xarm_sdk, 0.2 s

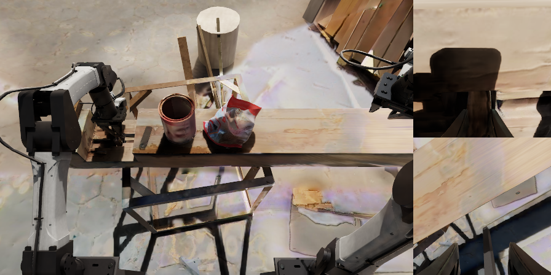R 351 -454 211, 16 -10 -98, -50 -87 0, 41. L 445 295 -46, -23 -4 -97, 1 -100 4, 18. Camera -10 -30 703, 50 1 -87, 0 -100 -1
right.set_servo_cartesian([350.6, -454.4, 210.7, 179.8, -10.8, -29.9])
right.set_gripper_position(355)
left.set_servo_cartesian([445.1, 295.3, -45.7, 177.7, 13.0, -0.1])
left.set_gripper_position(152)

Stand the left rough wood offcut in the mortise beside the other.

right.set_servo_cartesian([350.6, -454.3, 210.8, 179.8, -10.9, -29.9])
right.set_gripper_position(362)
left.set_servo_cartesian([439.7, 292.1, -68.2, 177.6, 14.5, 0.3])
left.set_gripper_position(0)
